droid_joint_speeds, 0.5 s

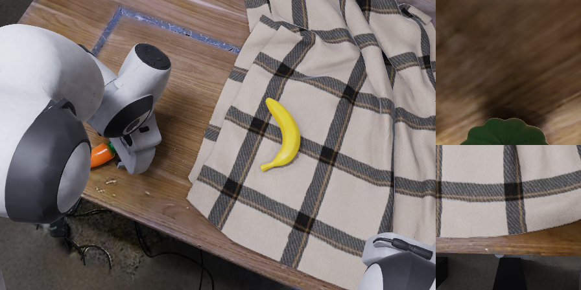R joints -1 -38 1 -159 1 120 44, 325 -250 298, -3 1 -100, 1 -100 -1, 78. L joints 0 27 7 -133 24 135 67, 419 347 27, -40 29 -87, -59 -81 0, 75. Camera 153 -10 991, 34 14 -93, 38 -93 0

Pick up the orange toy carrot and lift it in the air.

[0.00, 0.00, 0.00, 0.00, 0.00, 0.00, 0.00, 0.00, 0.00, 0.03, -0.01, 0.02, 0.00, -0.01, 0.00, 0.08]
